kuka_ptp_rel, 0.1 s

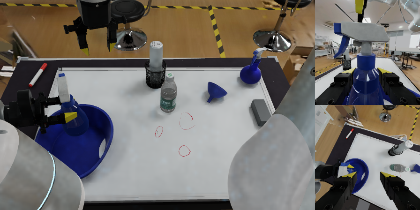R joints -159 64 37 113 -44 36 130, 650 180 363, 19 13 -97, 36 -93 -5, 56. L joints 69 116 27 112 31 25 23, 589 278 189, 29 -95 -14, -96 -29 -1, 53. Camera 69 33 813, 64 -2 -76, -2 -100 2

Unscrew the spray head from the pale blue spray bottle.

R: PTP_REL {A1 0.12, A2 -5.43, A3 3.40, A4 -2.66, A5 -3.56, A6 -4.86, A7 5.03}
R: GRIP(56.3)
L: PTP_REL {A1 0.31, A2 -0.77, A3 1.36, A4 -0.82, A5 -0.58, A6 0.46, A7 1.31}
L: GRIP(11.7)
